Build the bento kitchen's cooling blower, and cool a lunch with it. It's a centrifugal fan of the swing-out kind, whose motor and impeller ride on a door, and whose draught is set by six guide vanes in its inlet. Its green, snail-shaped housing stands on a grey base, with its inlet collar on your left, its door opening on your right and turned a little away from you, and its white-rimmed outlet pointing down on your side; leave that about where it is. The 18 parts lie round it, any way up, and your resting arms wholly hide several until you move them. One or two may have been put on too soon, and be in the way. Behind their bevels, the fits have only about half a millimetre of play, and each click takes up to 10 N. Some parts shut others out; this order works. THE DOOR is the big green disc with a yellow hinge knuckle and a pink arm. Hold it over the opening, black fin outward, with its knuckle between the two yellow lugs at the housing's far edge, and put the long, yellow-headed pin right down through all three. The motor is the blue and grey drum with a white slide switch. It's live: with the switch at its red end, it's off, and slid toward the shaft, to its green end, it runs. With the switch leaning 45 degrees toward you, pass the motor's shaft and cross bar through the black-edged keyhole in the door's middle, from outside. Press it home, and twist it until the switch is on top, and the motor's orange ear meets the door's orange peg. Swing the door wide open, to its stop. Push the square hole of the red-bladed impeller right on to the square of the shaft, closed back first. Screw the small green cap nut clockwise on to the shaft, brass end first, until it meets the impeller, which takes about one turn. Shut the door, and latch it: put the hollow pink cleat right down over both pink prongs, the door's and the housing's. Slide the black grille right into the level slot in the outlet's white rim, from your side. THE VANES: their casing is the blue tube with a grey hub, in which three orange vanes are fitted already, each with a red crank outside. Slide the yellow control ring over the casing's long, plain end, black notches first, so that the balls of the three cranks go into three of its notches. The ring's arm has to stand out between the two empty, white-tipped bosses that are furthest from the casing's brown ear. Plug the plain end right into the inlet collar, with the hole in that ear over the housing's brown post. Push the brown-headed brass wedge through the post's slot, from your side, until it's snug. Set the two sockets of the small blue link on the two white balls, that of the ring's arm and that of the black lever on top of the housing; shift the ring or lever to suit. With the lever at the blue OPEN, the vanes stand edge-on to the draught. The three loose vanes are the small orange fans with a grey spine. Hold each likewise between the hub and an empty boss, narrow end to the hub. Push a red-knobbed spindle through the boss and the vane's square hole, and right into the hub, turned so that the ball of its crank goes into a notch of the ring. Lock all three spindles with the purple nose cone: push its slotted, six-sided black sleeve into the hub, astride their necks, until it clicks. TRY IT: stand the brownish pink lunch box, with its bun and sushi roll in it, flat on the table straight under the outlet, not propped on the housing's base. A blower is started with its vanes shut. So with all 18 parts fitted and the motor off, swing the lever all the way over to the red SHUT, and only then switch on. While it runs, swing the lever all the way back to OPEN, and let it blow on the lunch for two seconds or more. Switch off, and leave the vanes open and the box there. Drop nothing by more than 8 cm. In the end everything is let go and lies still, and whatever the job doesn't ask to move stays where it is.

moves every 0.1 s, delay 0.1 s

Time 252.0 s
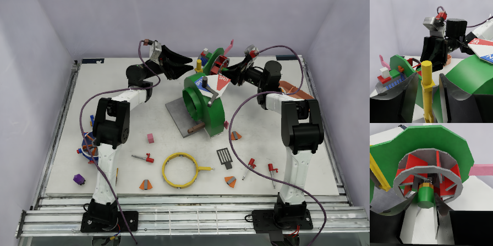C559 R536697437419500559558507581022 L503672423594468510510500401031

R497500502
R498501502
R500501501501500500490
R501500500
R502499500500500500490
R502499500
R502500500
R502499500
R502499500
R502499500
R502500500
R502500500
R502499500
R502499499502499501490
R502498499505498501490
R503499499504498501490
R503499499504498501490
R503499499503499500490
R503499499
R503499499
R503500499
